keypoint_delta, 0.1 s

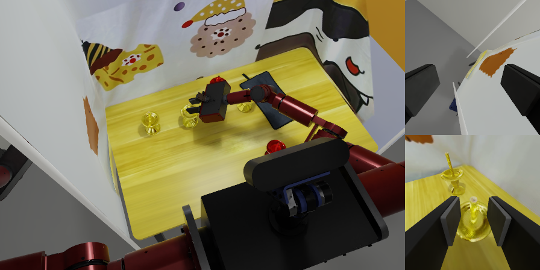R -40 1049 678, -83 53 17, 20 0 98, 33. L -435 741 318, -19 82 55, 60 -34 72, 78. Camera 1169, 0 88 47, 100 0 0

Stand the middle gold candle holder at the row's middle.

R493506501500500504498500495 L500500500497502497503498503
